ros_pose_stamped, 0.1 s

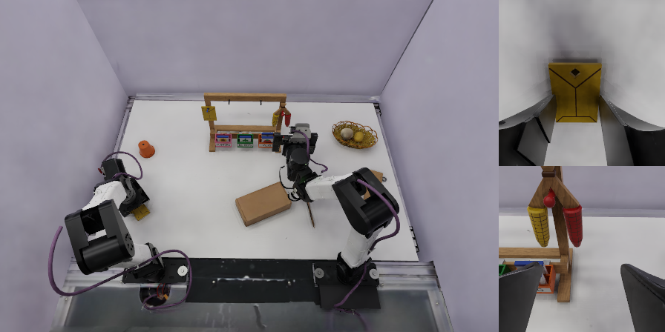R 448 -141 159, 100 -2 -2, -2 -100 1, 86. L 218 411 20, 24 22 -95, 66 -75 -1, 49. Camera -149 10 974, 50 0 -87, 1 -100 1
right_pose: {position: {x: 0.4476, y: -0.1406, z: 0.1592}, orientation: {x: 0.715, y: -0.004, z: 0.699, w: 0.009}}
right_gripper: {position: 0.0856}
left_pose: {position: {x: 0.2179, y: 0.4113, z: 0.0204}, orientation: {x: -0.924, y: -0.346, z: -0.153, w: 0.060}}
left_gripper: {position: 0.0494}

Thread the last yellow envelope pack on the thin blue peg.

right_pose: {position: {x: 0.4305, y: -0.1785, z: 0.1502}, orientation: {x: 0.763, y: -0.034, z: 0.646, w: 0.003}}
right_gripper: {position: 0.0864}
left_pose: {position: {x: 0.2278, y: 0.3998, z: 0.0502}, orientation: {x: -0.921, y: -0.336, z: -0.187, w: 0.058}}
left_gripper: {position: 0.0367}
